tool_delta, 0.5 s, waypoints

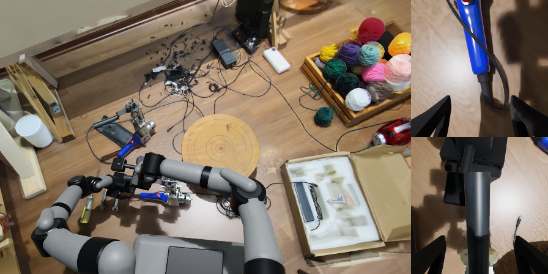R -225 1034 329, -36 93 6, 14 -1 99, 59. L -302 1234 334, 51 86 -4, -27 11 -96, 53. Camera 1324, 1 90 43, 100 -1 0

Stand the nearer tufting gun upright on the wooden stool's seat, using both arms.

R501496520502500500501 L539496558502513476505
